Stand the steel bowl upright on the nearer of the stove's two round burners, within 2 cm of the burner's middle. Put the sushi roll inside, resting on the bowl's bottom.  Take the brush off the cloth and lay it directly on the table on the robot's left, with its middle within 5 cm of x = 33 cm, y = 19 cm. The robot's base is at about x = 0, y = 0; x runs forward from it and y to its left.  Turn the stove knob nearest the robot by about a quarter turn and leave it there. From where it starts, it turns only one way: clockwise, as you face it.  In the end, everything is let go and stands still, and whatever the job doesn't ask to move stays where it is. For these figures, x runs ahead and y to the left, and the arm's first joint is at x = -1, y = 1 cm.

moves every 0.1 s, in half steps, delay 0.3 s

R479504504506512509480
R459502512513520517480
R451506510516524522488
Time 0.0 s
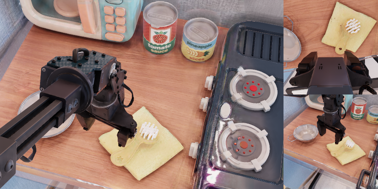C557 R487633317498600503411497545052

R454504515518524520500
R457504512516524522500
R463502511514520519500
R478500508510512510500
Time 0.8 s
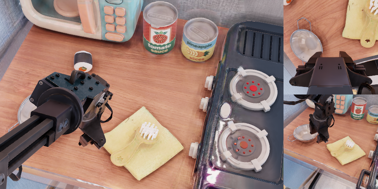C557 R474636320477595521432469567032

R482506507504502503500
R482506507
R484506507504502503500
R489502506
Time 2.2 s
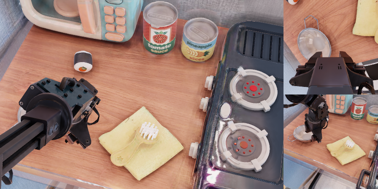C557 R469638322475593527437463568032

R495516505
R491534506
R487538503
R488534500
R492526498
R494520499
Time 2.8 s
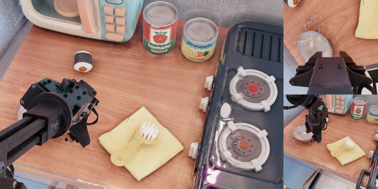C557 R468641324475592529439462569032

R496512499500498500468
R496506497498498500468
R498502498498498500482
R499504496500498500495
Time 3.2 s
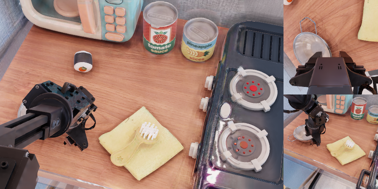C557 R467645325475592529439462569026

R499502496500498502495
R499502496498498502495
hold
hold
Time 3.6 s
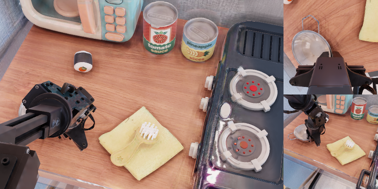C557 R467645325475592529438462568007

R500484500
R500468500
R502450502
R502438502
R503454507
R502476511507502497495
R503490507
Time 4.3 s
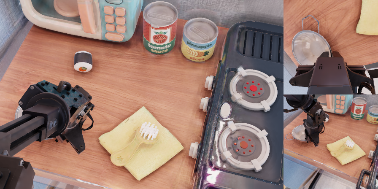C557 R466642322474594524438465570007

R503490507
R501492506
R501492504
R501492504
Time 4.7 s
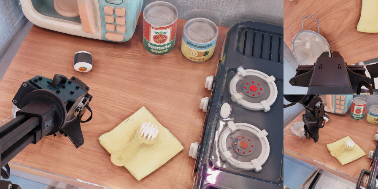C557 R466639322474593525438464570007

R501496504
hold
hold
hold
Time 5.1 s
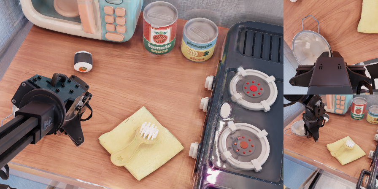C557 R467638323475593526438464570007

R513474497
R526450495
R550452494
R573470490
R585480485
R585488485
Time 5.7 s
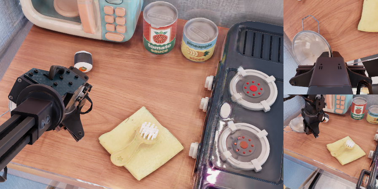C557 R468632322474593525436464568007

R585496485
R585502483
R556504487
R556504485
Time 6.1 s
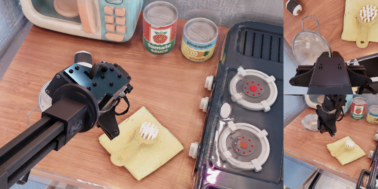C557 R482628320474593527436463568007

R565504483
R581504482
R554506484
R554504484
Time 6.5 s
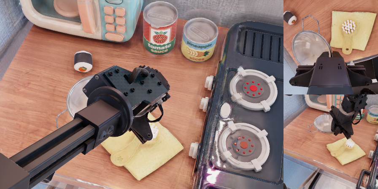C557 R493627319475593528436462567006

R565504483
R582506480
R555506483
R553506482
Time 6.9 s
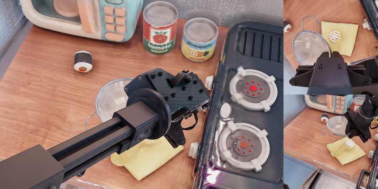C557 R504627317475593529437462567006

R563506480
R580506478
R553508482
R551508482
